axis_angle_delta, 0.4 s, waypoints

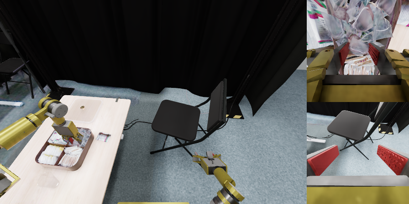R 430 -291 58, 71 -1 -70, 2 -100 4, 83. L 498 476 65, 0 1 -100, -9 -100 -1, 45. Base. Camera 60 -2 890, 69 0 -73, 0 -100 0

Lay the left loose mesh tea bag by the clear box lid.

right position: 0.0 0.0 0.0
left position: -0.1 0.0 -0.6; rotation: 0.08 0.99 0.14 0.1; gripper: 4.5
base: 0.0 0.0 0.0
